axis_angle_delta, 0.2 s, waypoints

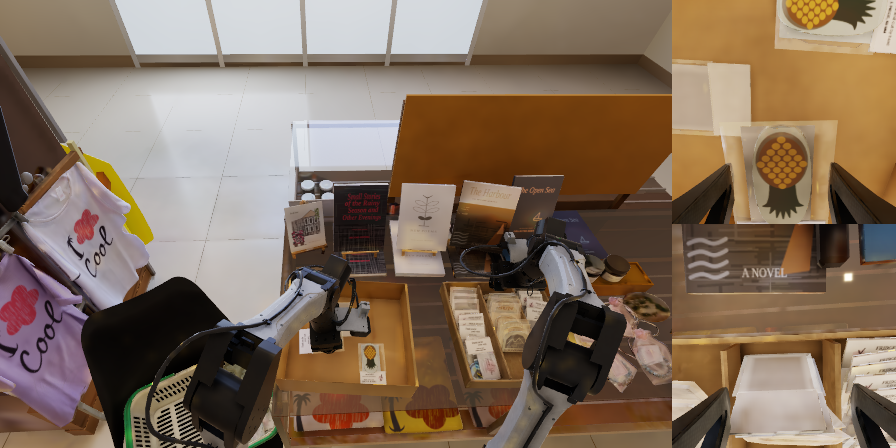R 435 -421 91, 32 -1 -95, -3 -100 0, 72. L 317 42 64, 3 -12 -99, -100 -3 -3, 59. Camera -51 53 876, 67 -4 -74, -4 -100 2

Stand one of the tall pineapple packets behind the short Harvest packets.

right position: -0.6 1.9 5.9; rotation: 0.15 -0.73 -0.67 9.6; gripper: 7.2
left position: -0.8 0.1 6.3; rotation: 0.04 0.65 0.76 2.5; gripper: 5.3
